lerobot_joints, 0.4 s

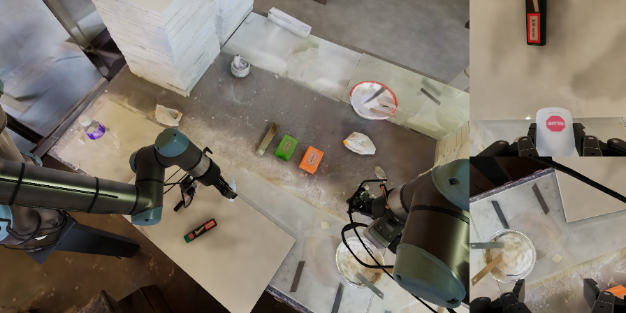R joints 89 -92 99 -97 -90 19, 475 -377 272, 0 0 -100, 35 94 0, 72. L joints 33 -64 111 -167 -102 -37, 430 -17 77, 9 -52 -85, 41 80 -44, 46. Camera 226 -151 907, 36 20 -91, 49 -87 0
{"right_j1.pos": 89.0, "right_j2.pos": -92.1, "right_j3.pos": 99.2, "right_j4.pos": -97.1, "right_j5.pos": -90.1, "right_j6.pos": 19.4, "right_grip.pos": 83, "left_j1.pos": 33.3, "left_j2.pos": -64.1, "left_j3.pos": 111.2, "left_j4.pos": -166.9, "left_j5.pos": -102.0, "left_j6.pos": -37.0, "left_grip.pos": 52}

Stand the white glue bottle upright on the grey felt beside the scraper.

{"right_j1.pos": 89.0, "right_j2.pos": -92.1, "right_j3.pos": 99.2, "right_j4.pos": -97.1, "right_j5.pos": -90.1, "right_j6.pos": 19.4, "right_grip.pos": 83, "left_j1.pos": 35.2, "left_j2.pos": -61.5, "left_j3.pos": 108.8, "left_j4.pos": -169.4, "left_j5.pos": -98.7, "left_j6.pos": -32.2, "left_grip.pos": 7}
